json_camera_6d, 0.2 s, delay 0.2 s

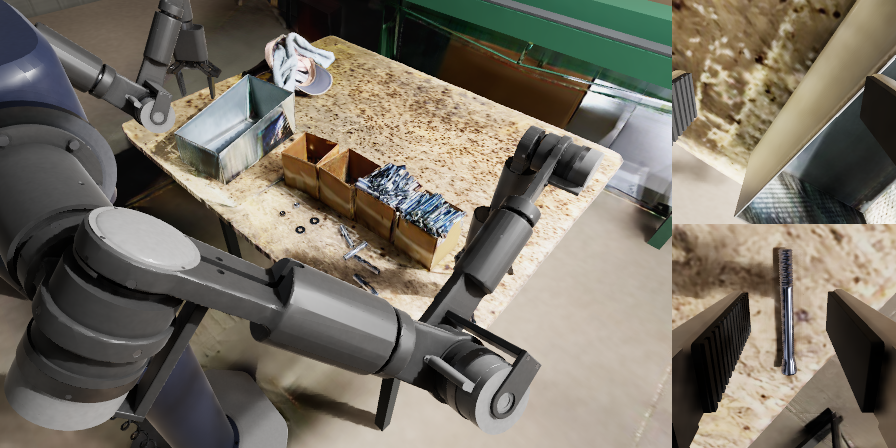R 280 120 862, 0 70 72, 99 7 -7, 38. L -387 -361 1221, -4 71 71, 100 9 -3, 75. Camera 766, 0 -69 -72
{"right": {"position": [0.280, 0.120, 0.862], "rotation": [0.102, -0.715, 0.691, 0.995, 0.070, -0.074], "gripper": 0.038}, "left": {"position": [-0.387, -0.361, 1.221], "rotation": [0.085, -0.703, 0.706, 0.996, 0.087, -0.034], "gripper": 0.075}}

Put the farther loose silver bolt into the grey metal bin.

{"right": {"position": [0.277, 0.148, 0.868], "rotation": [0.093, -0.721, 0.686, 0.996, 0.065, -0.067], "gripper": 0.029}, "left": {"position": [-0.387, -0.361, 1.220], "rotation": [0.085, -0.704, 0.705, 0.996, 0.086, -0.034], "gripper": 0.075}}
